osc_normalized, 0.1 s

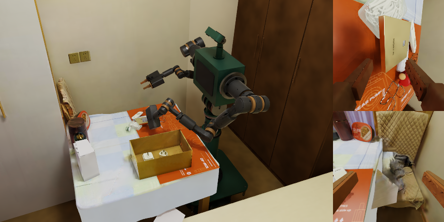R 356 -438 152, 93 -3 -36, -3 -100 1, 72. L 429 -113 65, 15 -69 -70, -3 -72 70, 36. Camera 873 1473 1270, -28 -78 -56, -94 34 0

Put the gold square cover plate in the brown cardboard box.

[0.000, 0.000, 0.000, 0.000, 0.000, 0.000, -1.00, -0.001, -0.005, 0.012, -0.006, -0.008, -0.001, 0.04]
